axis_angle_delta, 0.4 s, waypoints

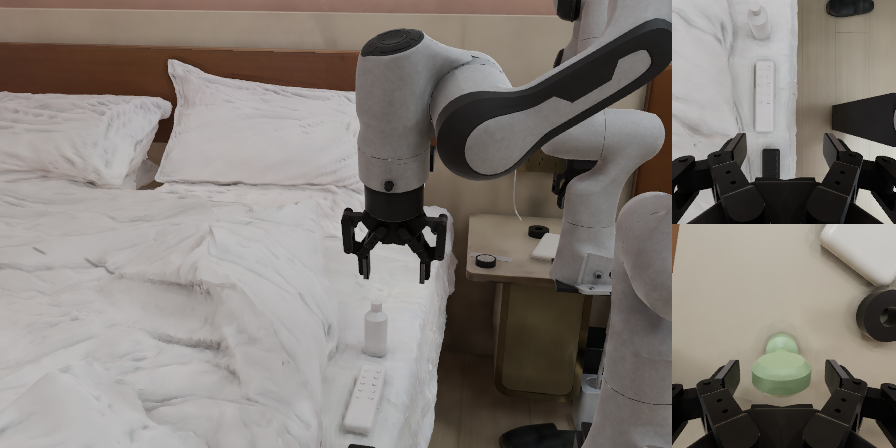R -29 -811 74, 0 0 -100, 95 32 0, 74. L 347 354 335, 0 -27 -96, -100 -1 0, 68. Camera 238 1247 734, 20 -92 -34, -98 -21 0

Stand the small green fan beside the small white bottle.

right position: 0.0 -0.1 -0.3; gripper: 3.1
left position: 0.0 0.0 0.0; gripper: 6.8
